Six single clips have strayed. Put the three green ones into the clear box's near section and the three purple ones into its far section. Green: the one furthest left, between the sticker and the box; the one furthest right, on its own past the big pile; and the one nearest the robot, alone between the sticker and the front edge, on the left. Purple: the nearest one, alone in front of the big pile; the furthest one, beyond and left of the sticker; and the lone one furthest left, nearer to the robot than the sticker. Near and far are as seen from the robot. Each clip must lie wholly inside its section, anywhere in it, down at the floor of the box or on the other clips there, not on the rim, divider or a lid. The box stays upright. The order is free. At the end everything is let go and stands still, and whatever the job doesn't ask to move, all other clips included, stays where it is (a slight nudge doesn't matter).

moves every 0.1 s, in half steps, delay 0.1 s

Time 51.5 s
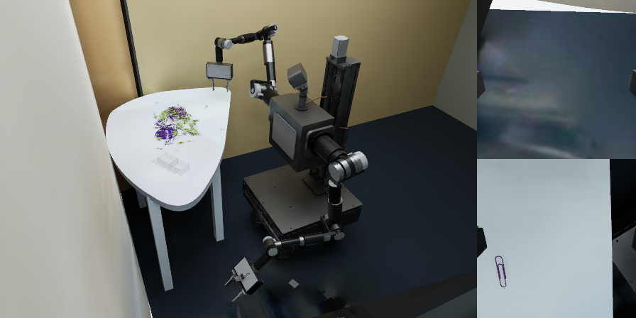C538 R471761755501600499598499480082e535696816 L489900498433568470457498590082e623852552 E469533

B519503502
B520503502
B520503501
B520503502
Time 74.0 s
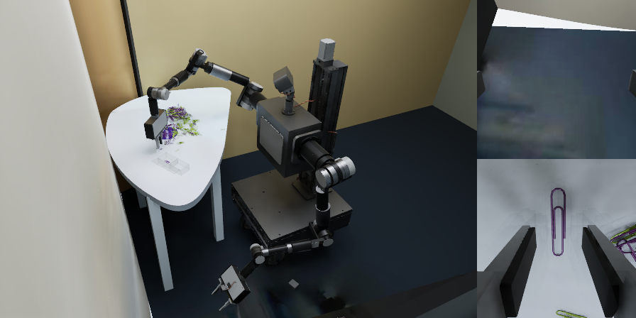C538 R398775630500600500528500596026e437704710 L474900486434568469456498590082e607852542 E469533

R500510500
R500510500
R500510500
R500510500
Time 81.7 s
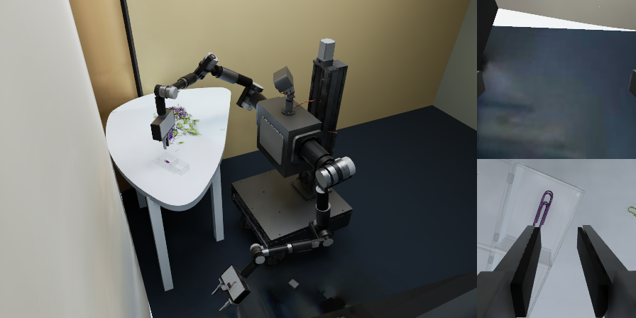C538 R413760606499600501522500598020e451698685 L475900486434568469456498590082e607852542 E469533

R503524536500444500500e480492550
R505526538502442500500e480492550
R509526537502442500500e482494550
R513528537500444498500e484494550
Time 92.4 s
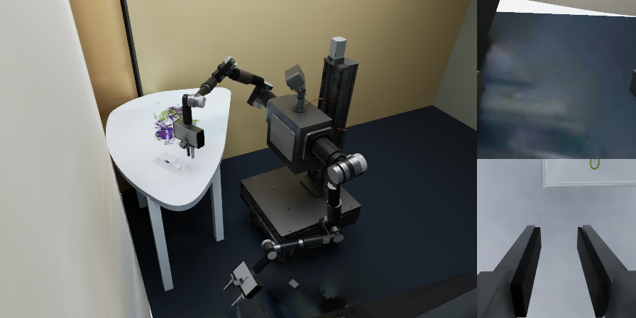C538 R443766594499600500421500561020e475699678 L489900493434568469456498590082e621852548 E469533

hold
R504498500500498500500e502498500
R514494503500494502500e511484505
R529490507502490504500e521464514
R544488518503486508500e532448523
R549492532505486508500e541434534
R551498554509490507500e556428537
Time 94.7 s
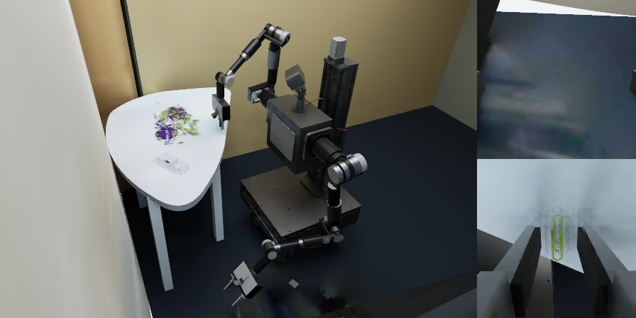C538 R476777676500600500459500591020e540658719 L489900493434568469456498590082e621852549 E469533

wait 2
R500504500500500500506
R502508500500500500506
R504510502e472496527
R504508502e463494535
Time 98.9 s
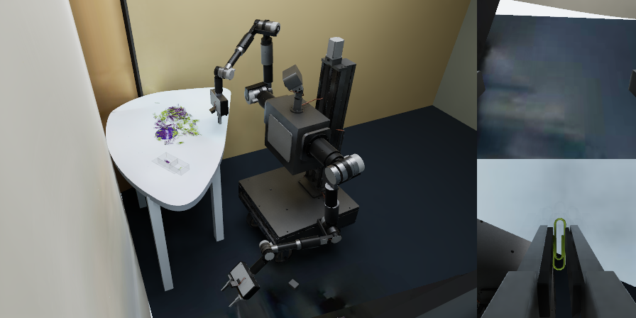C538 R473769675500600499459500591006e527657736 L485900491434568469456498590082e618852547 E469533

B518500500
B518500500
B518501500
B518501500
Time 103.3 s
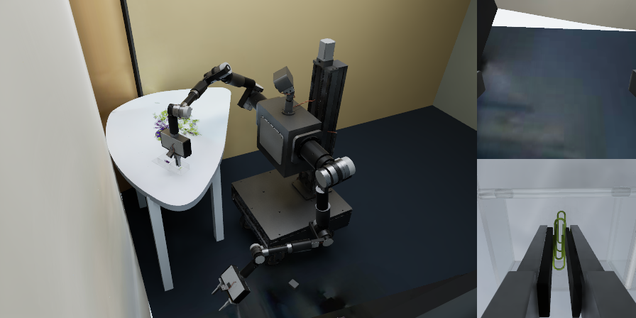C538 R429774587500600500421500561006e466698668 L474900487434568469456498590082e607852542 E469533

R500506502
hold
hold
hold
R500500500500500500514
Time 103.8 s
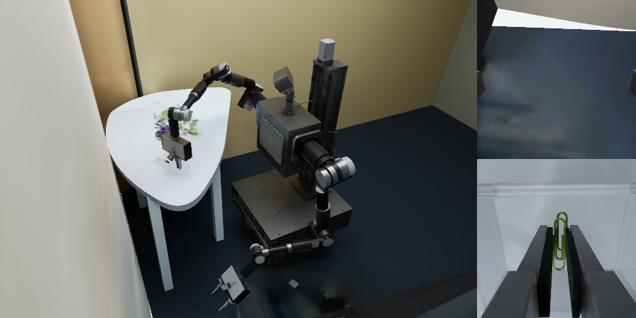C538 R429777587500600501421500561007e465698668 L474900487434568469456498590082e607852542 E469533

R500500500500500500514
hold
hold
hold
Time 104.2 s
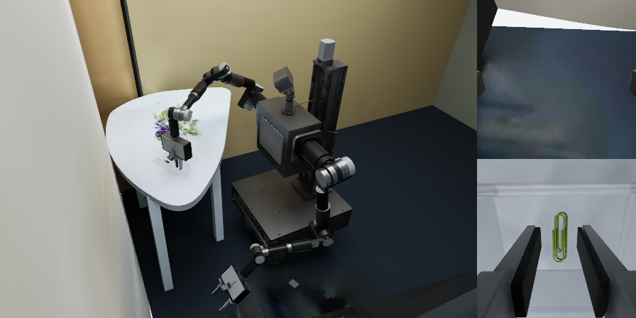C538 R429777587500600501421500561020e465698668 L474900487434568469456498590082e607852542 E469533

hold
R500456500
R500410500
R500440496
R502486496e494502505
Re491502507
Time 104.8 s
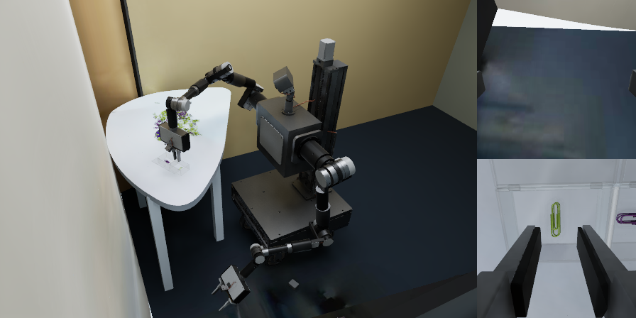C538 R428765587500600500421500562020e467697667 L474900487434568469456498590082e607852542 E469533

hold
hold
hold
hold
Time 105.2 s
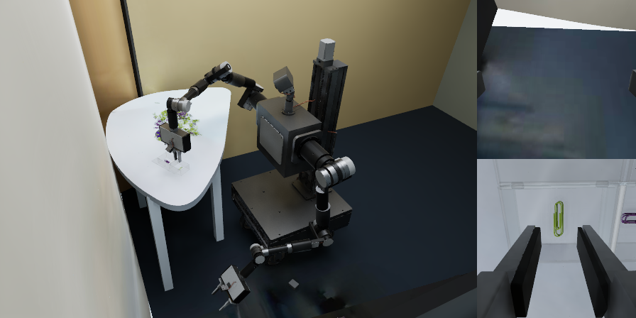C538 R429766587500600500421500561020e466698668 L474900487434568469456498590082e607852542 E469533

hold
R485496511498502502500e495494511
R442484544499510506500e483482534
R386470593501522510500e469472561
R341460647499532512500e458460594
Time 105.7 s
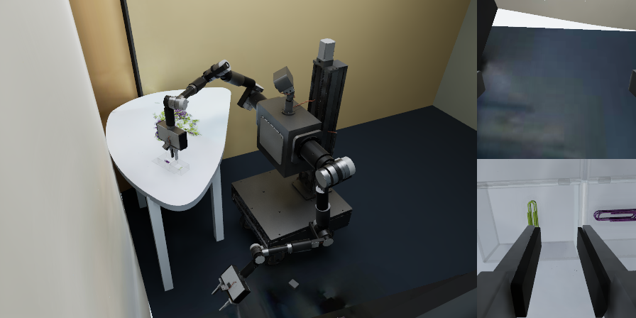C538 R421764594498600500424498565020e464695673 L475900486434568469456498590082e607852542 E469533

R321458697499538512500e455452623
R312460752499546512500e459450648
R329474790499552508500e466456664
R407486679500530504500e483478598
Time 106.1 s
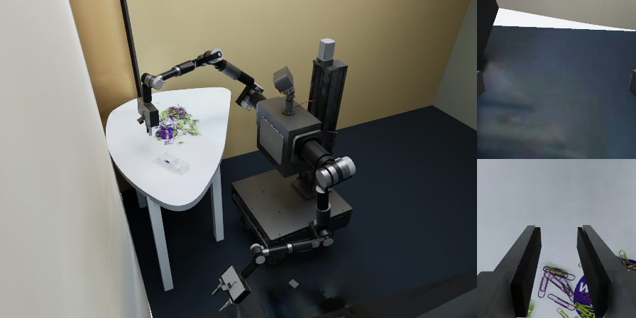C538 R383756639489599502448493585020e455686698 L475900486434568469456498590082e607852542 E469533

R427500697498532500500e489484607
R423520789496546498500e495482655
R451516699500532498500e497492605
R479530693497532494500e505498600
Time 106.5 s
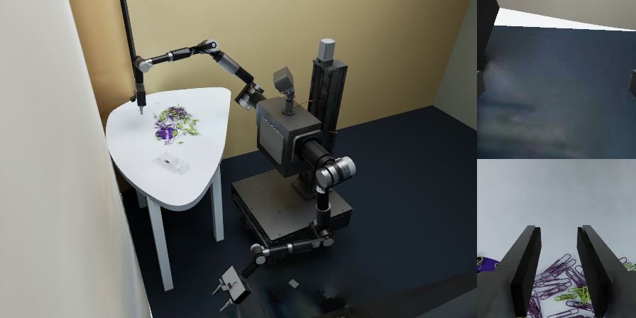C538 R366757687489599504473493596020e453682726 L475900486434568469456498590082e608852542 E469533

R494558756493542493500e515502637
R516574772493544491500e521510647
R533576720493538489500e521518621
R536564657495528490500e516518587
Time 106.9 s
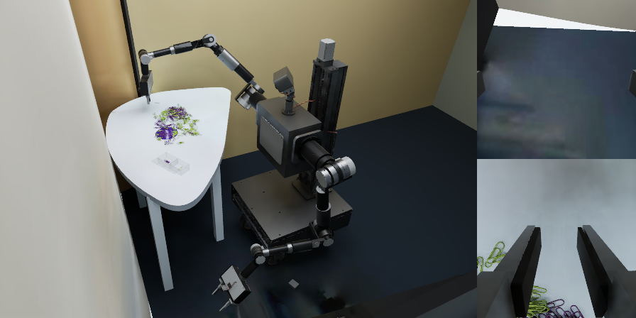C538 R367770736496600502501498600020e456683750 L475900486434568469456498590082e607852542 E469533

R528540590495516494500e511512551
R513516531498506496500e504504520
R503502506
hold
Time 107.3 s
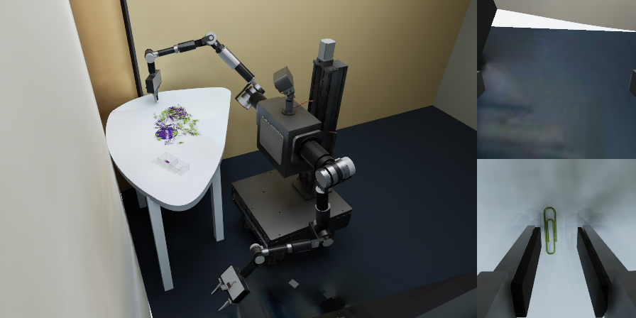C538 R372777753500600500511500599020e458685761 L474900487434568469456498590082e607852542 E469533

hold
hold
R500504498500500502506
R500508496500500502506
R501508494
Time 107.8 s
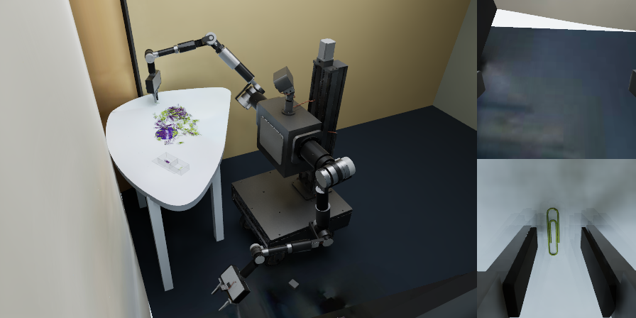C538 R371777752500600500511500599025e458685761 L474900487434568469456498590082e607852542 E469533

R502506496e499518530
R502506496e499522536
R501506490
R502506498
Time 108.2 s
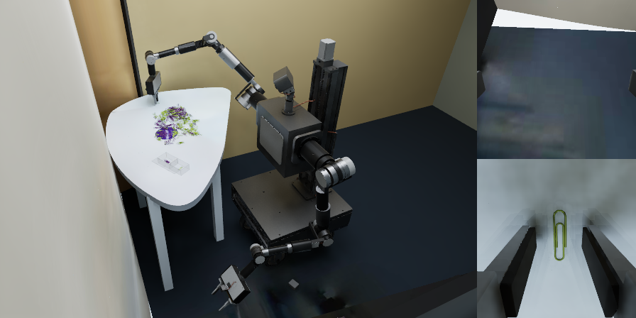C538 R371779751500600500511500599025e458687765 L474900486434568469456498590082e607852542 E469533

R500506500
R500506500e498518522
R500506500e496522526
R500506496
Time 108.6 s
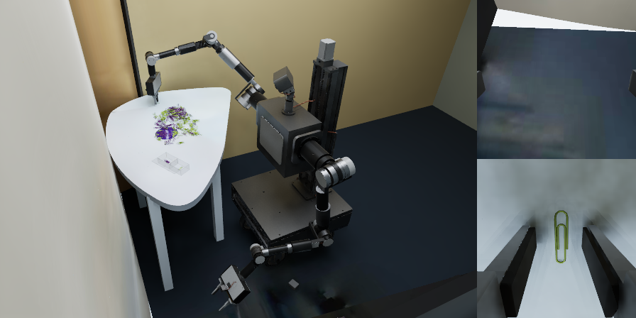C538 R371780751499600500511500599025e458689767 L474900486434568469456498590082e607852542 E469533

R500504498
hold
R500504500e498514518
R500504500e498518520
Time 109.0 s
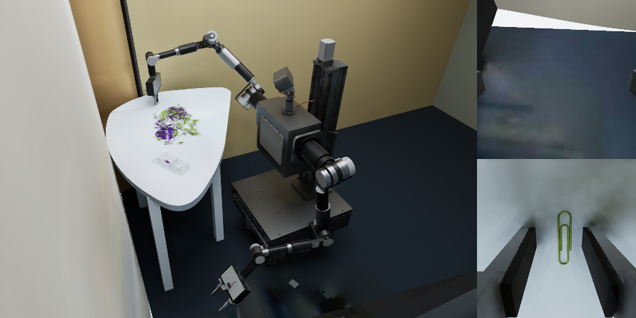C538 R371780751499600500511500599025e458690769 L474900486434568469456498590082e607852542 E469533

R500504498
R500500500
R500500500
R500500500
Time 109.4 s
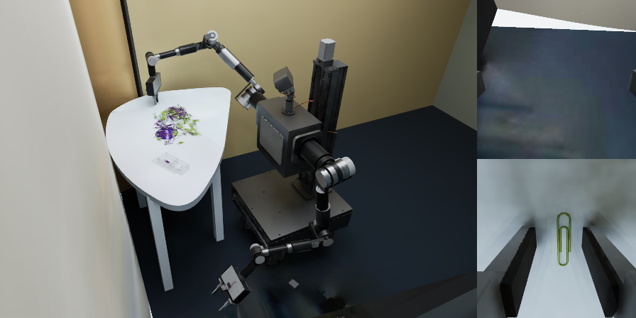C538 R371780751499600500511500599025e458692771 L474900486434568469456498590082e607852542 E469533

R500498500
hold
R500500500500500500480
R500502500500500500480
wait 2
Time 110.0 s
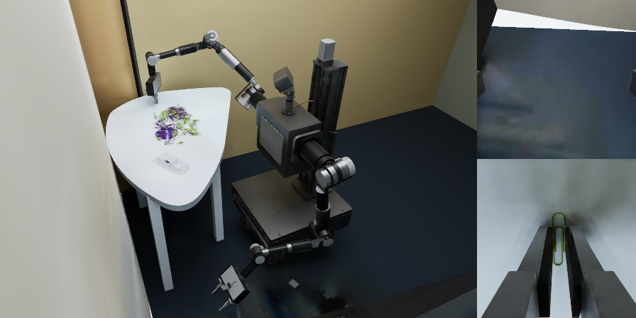C538 R371780751499600500511500599006e458692771 L474900486434568469456498590082e607852542 E469533

R500454500
R500406500
R498438498e506496501
R498484498e501506508
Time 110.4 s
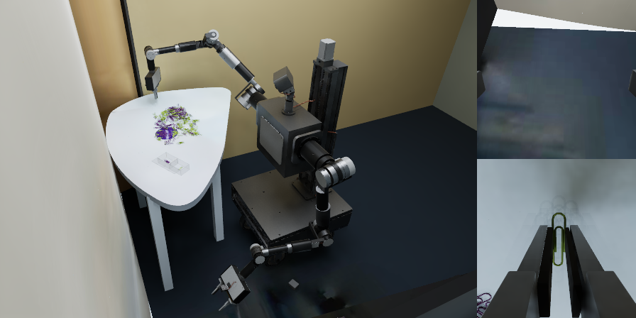C538 R372770751500600500511500599006e459690770 L474900486434568469456498590082e607852542 E469533

hold
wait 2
R495492488500498502500e497496492
R485474451502492504500e491486467
R475452398505482508500e482476431
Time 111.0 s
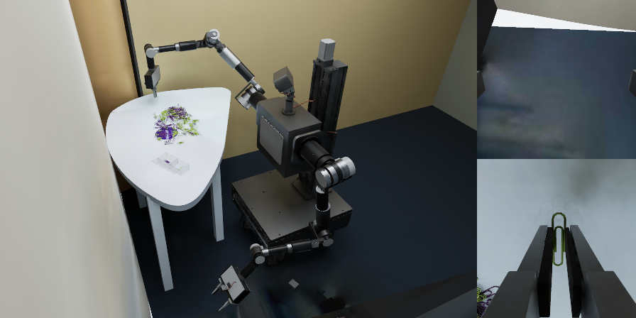C538 R371768749499600500510500600006e458690768 L474900486434568469456498590082e607852542 E469533

R469434344507474509500e478468398
R477430295507466511500e476468370
R493438250505458512500e482474347
R522454217505454508500e486484327
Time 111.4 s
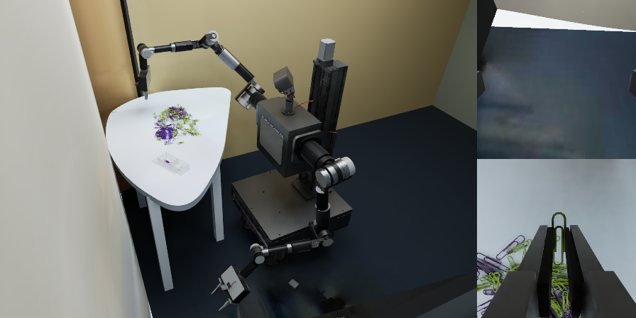C538 R366754713490599503489496599006e454684746 L474900487434568469456498590082e607852542 E469533

R554478194504450504500e497498312
R593506180504446500500e508512304
R628528193504446498500e523526311
R655548221503448492500e534536326
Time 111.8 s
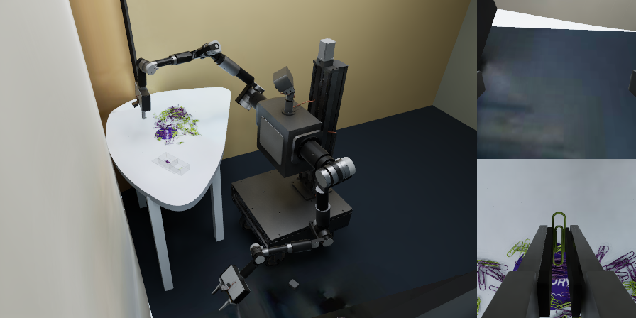C538 R380751648488599501453493588006e455684708 L474900486434568469456498590082e607852542 E469533

R670560255503454488500e544546341
R672566297501460488500e548546369
R660562341501464488500e547542395
R625548392501474490500e537534424
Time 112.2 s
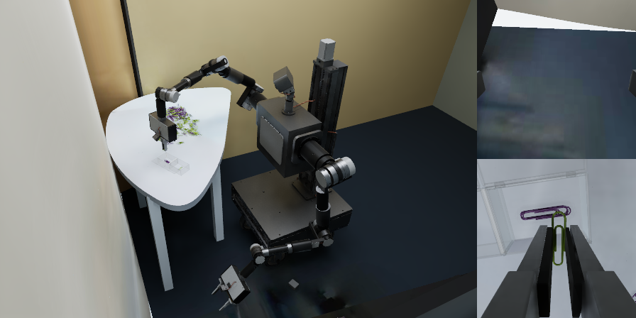C538 R415763598496600500427497568006e463693677 L475900486434568469456498590082e607852542 E469533

R577530439501484494500e524520456
R528510477502494498500e509510483
R506502495
hold
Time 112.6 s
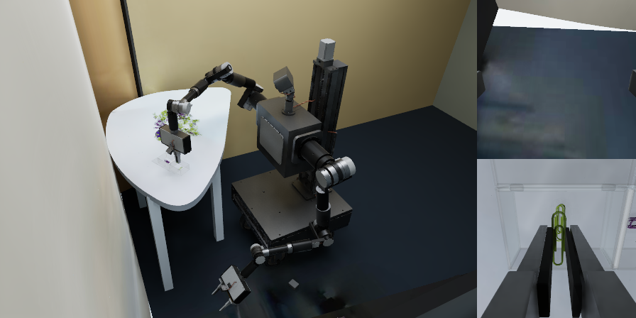C538 R429768587500600500420500560007e467697667 L475900486434568469456498590082e607852542 E469533

hold
hold
R500518500e495498507
R502552504e485498515
R503558508500502500500e485496517
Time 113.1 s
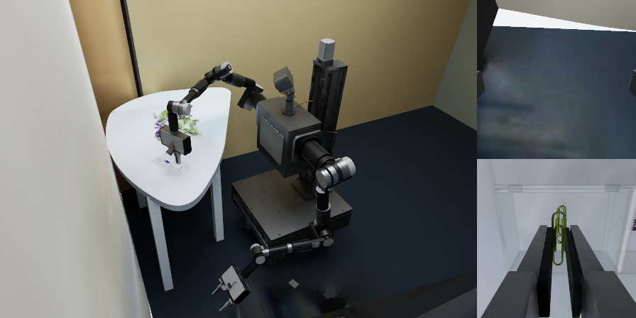C538 R429771587500600500420500560007e466697667 L475900486434568469456498590082e607852542 E469533

R501528506e493498509
R498506502
hold
hold
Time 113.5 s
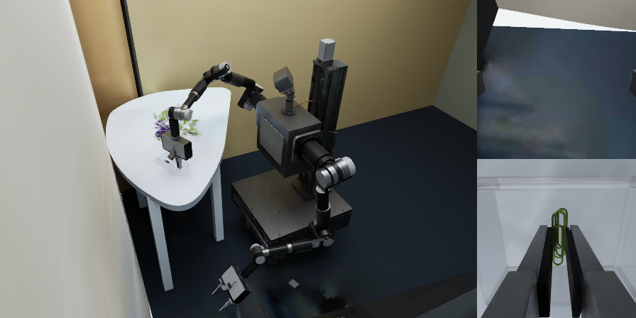C538 R429777588500600501421500561007e465697669 L475900486434568469456498590082e607852542 E469533

hold
R500500500500500500514
R500500500500500500514
hold
hold
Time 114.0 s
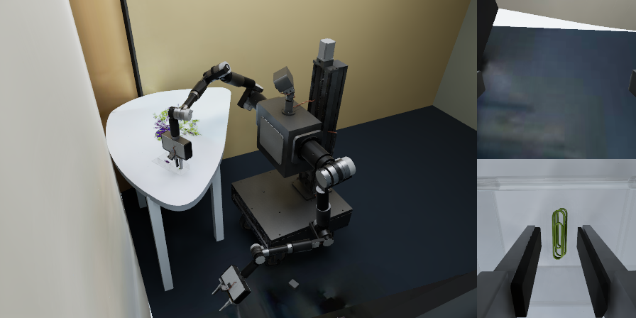C538 R429777588500600501421500561020e465697669 L475900486434568469456498590082e607852542 E469533

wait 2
R500456500
R500412500
R500440496
R502488498e492502505
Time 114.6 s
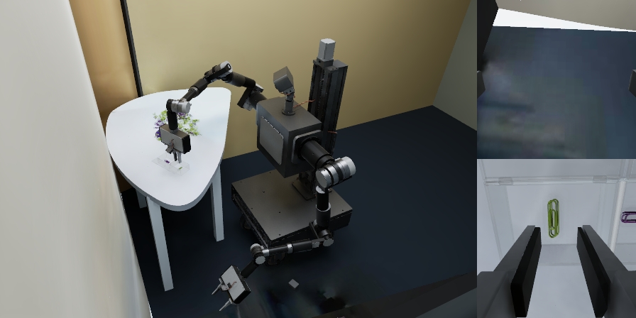C538 R428766588500600500421500562020e466696668 L475900486434568469456498590082e607852542 E469533

R502502500e489504507
R506500497
hold
R516462523500500500540
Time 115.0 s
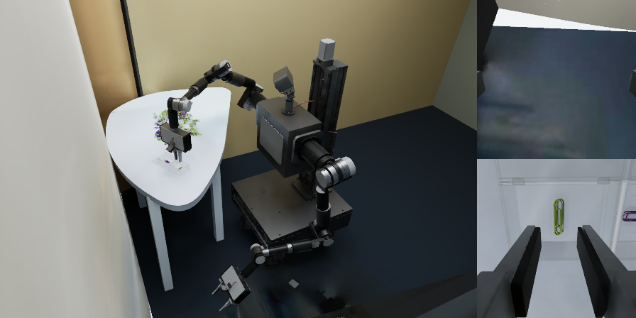C538 R429766588500600500421500561020e466696669 L475900486434568469456498590082e607852542 E469533

R530424546500500500540
R533404551498500500537
R535406551500500500522e497456560
R519446528500500502505e489484535
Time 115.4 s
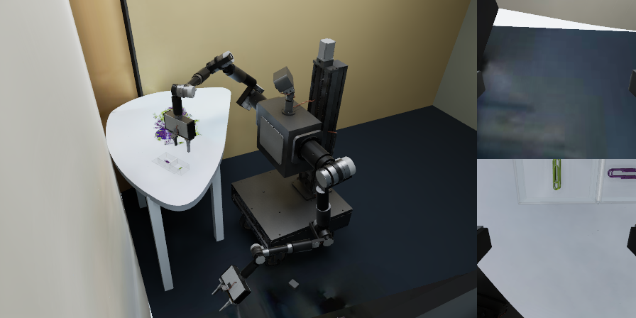C538 R435751596500600501421500561079e468687677 L475900486434568469456498590082e607852542 E469533

R506484501
hold
hold
hold
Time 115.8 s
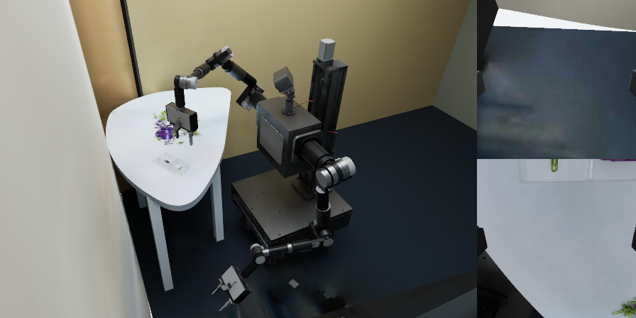C538 R437746599500600500421500561082e467685681 L475900486434568469456498590082e607852542 E469533

hold
hold
hold
hold
